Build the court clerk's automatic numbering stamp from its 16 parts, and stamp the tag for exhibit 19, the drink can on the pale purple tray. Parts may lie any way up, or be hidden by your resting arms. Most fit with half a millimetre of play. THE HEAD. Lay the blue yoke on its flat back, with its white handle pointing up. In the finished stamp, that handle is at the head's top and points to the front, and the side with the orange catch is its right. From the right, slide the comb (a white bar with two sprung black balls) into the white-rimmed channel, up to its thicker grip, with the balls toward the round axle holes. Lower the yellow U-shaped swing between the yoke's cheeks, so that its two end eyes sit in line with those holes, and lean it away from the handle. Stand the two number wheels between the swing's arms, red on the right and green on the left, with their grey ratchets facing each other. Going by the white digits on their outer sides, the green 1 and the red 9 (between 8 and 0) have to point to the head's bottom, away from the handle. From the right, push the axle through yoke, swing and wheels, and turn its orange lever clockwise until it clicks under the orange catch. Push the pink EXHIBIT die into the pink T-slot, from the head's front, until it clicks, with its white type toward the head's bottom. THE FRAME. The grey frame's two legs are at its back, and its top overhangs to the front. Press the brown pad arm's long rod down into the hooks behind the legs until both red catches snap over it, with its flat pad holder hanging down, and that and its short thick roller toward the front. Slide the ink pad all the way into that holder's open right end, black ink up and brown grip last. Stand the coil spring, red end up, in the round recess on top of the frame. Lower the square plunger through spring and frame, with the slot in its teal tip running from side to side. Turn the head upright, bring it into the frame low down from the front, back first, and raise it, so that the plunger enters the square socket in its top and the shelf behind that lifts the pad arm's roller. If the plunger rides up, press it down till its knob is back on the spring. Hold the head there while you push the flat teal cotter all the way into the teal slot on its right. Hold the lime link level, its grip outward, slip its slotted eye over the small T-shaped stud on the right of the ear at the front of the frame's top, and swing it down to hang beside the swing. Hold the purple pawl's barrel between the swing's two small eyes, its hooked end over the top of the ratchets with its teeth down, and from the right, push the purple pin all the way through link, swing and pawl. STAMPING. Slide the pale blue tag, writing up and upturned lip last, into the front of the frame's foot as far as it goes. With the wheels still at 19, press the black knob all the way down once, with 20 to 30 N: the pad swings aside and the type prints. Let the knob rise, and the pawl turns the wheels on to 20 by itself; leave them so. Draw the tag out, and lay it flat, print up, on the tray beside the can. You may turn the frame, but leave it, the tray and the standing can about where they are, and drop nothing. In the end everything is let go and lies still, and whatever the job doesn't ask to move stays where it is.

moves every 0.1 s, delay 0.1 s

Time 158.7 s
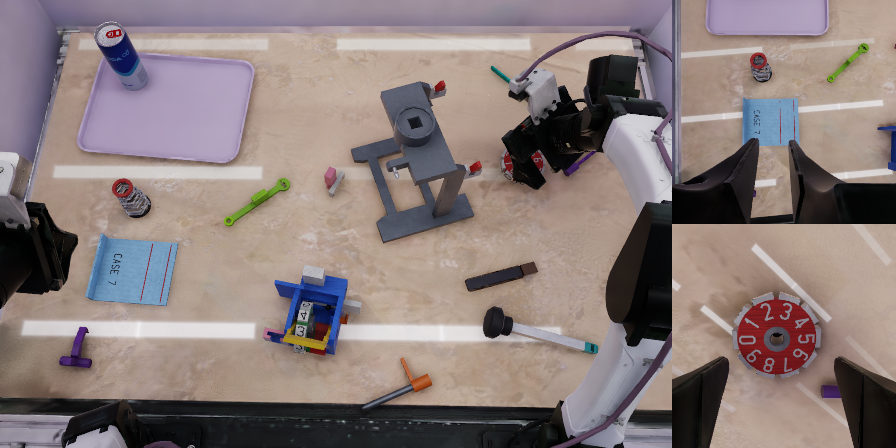C568 R578717368466585540572496569085 L417657311506557582600501492022

R500503496 L500502499
R500503496 L500502499
R500503496 L500502499
R500503497 L500502499
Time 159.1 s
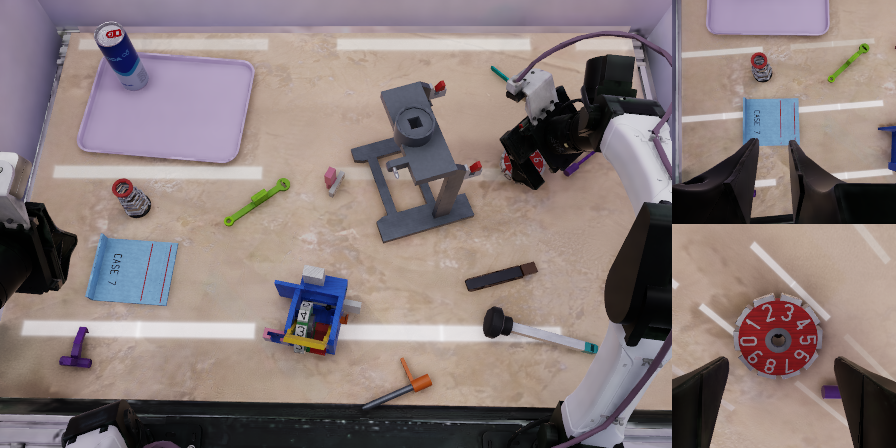C568 R578717368467585540572496569085 L417657311506557582600501493022

R500502497
R500502498
hold
hold
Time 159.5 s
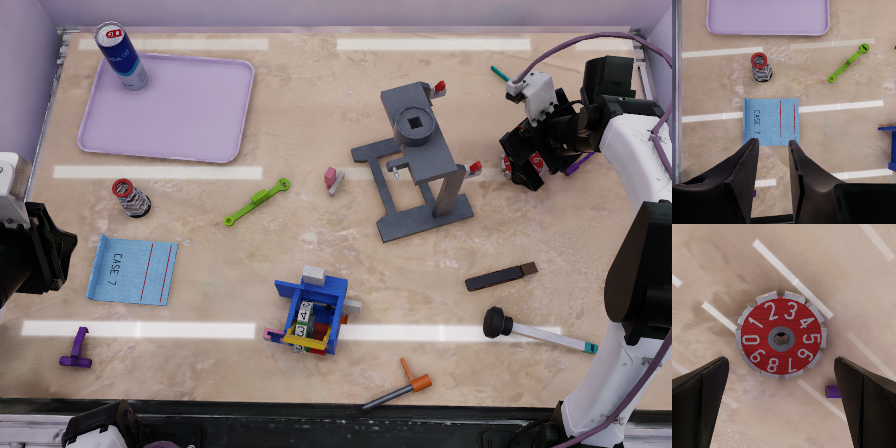C568 R578718368467586539573497569085 L417657311506557582600501493022

hold
R499502504501500501500
R497505508
R496508509
R494509512
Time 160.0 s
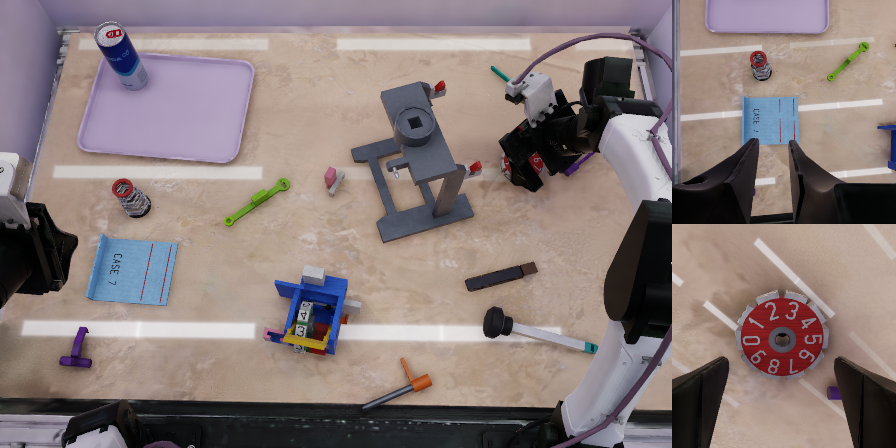C568 R578720367466587537573499568085 L417657311506557582600500493022

R493506513503500500500
R493503514504500500500
R495500514505500500500
R497501513504500500500
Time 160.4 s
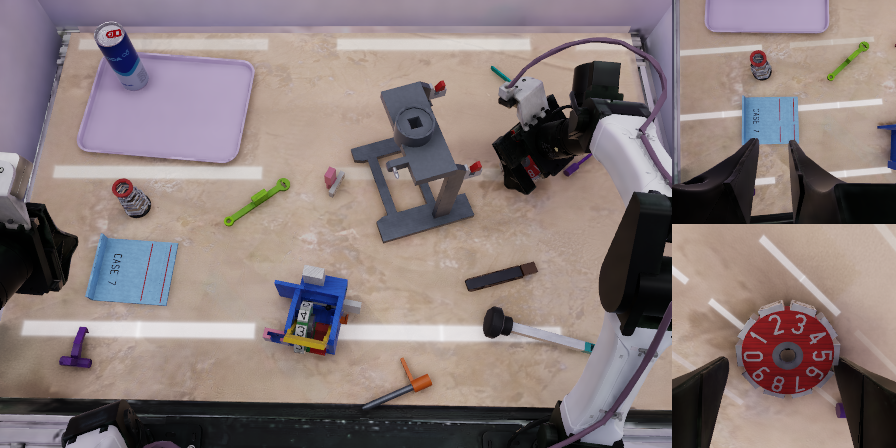C568 R576723368466587536573501568085 L417657311506557582600500493022

R497501511504500500500
R496503510503499500500
R496502509
R497500508
